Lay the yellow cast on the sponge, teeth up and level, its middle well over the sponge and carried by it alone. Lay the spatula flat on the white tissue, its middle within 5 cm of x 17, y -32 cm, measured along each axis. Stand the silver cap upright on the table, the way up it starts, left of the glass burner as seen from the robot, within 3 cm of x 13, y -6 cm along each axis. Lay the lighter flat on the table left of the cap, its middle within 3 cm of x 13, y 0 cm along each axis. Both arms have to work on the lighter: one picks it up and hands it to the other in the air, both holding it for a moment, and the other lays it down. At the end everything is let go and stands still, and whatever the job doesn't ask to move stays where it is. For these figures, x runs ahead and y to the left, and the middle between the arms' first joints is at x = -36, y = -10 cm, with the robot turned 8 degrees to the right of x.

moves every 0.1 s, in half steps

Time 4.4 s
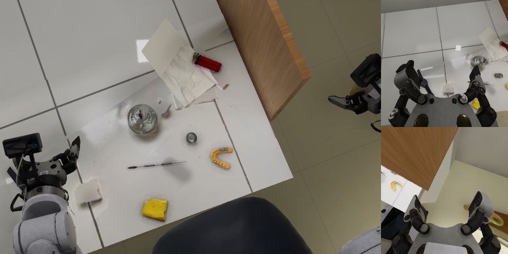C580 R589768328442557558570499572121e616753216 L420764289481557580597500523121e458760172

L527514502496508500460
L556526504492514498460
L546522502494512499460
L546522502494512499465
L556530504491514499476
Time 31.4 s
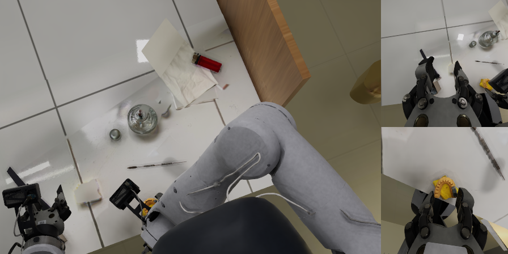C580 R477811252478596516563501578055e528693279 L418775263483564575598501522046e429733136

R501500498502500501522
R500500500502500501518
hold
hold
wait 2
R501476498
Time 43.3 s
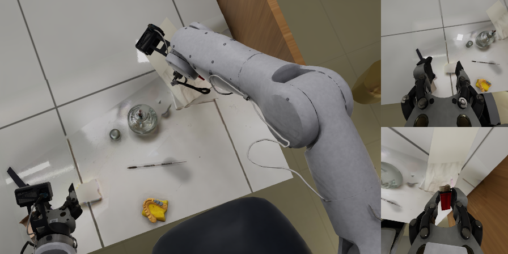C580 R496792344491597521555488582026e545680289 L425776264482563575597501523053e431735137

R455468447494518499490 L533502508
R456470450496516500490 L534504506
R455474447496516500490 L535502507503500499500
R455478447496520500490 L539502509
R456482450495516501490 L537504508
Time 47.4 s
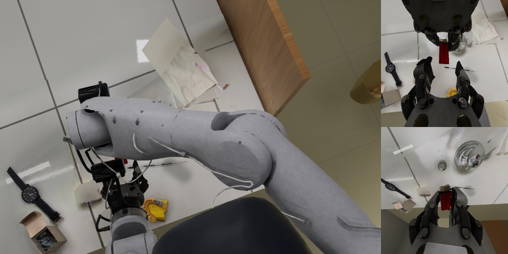C580 R454789294497600506596502527026e524690275 L459783279480558579597501524053e447753154

L495510516
L496510514
L496508514
L494508513
L494506513
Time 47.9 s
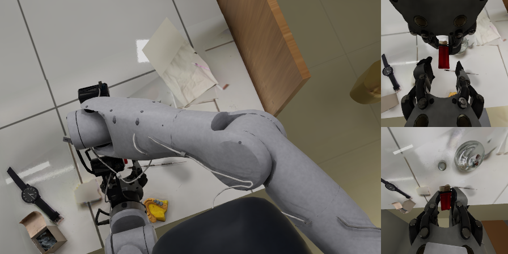C580 R454789294497600506596502527026e524690275 L458786282480558579597501524053e448755157

L495506511
L498506511
L499504506500500500460
L499500502500500500460
L500498500500500500460
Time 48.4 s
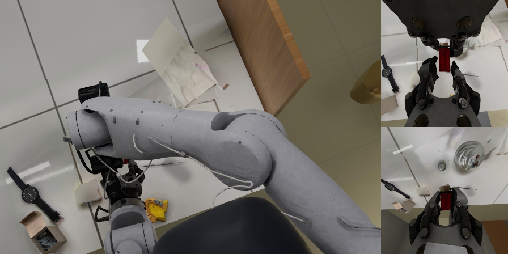C580 R455789294497600506596502527026e524690275 L457787284479558579597501525031e448755158

L502498501501502498471
L502498501501502498471
L502498501500500500471
hold
hold
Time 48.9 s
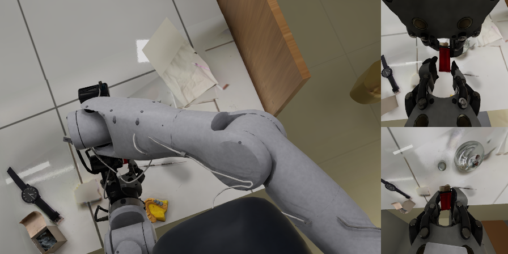C580 R455789294497600506596502527026e524690275 L457787284479559578597501525031e448755158

hold
hold
R500500500500500500528
R500500500500500500528
R500500500500500500523
R500500500500500500506
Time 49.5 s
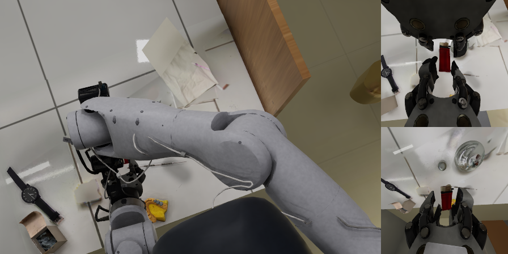C580 R454789294497600506596502527052e524690275 L458787284480558579597501524031e448755158

hold
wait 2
R503478514 L496504500500502500490
R508456526 L490506501
R534462540503496499500 L487510499
R561482539503492499500 L488512500500502500490
